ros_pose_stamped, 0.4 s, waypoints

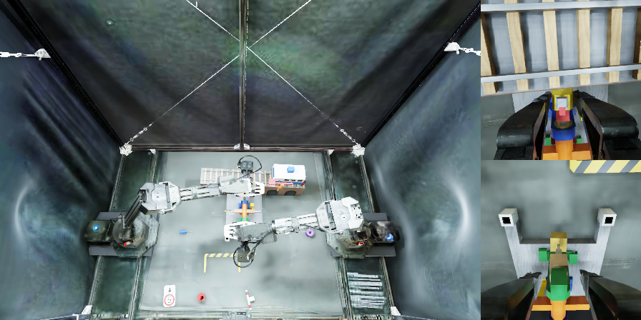R 9 -9 105, 26 1 -97, 0 100 2, 41. L 164 -15 101, 26 0 -96, -2 -100 -1, 21. Camera -228 7 1228, 44 0 -90, 0 -100 0
right_pose: {position: {x: 0.0090, y: -0.0090, z: 0.1046}, orientation: {x: 0.003, y: 0.992, z: 0.008, w: 0.129}}
right_gripper: {position: 0.0406}
left_pose: {position: {x: 0.1642, y: -0.0152, z: 0.1006}, orientation: {x: -0.991, y: 0.012, z: -0.132, w: 0.003}}
left_gripper: {position: 0.0211}

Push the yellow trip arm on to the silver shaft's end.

right_pose: {position: {x: 0.0116, y: -0.0097, z: 0.0860}, orientation: {x: 0.004, y: 0.992, z: 0.000, w: 0.129}}
right_gripper: {position: 0.0414}
left_pose: {position: {x: 0.1641, y: -0.0151, z: 0.1004}, orientation: {x: -0.991, y: 0.012, z: -0.133, w: 0.004}}
left_gripper: {position: 0.0090}
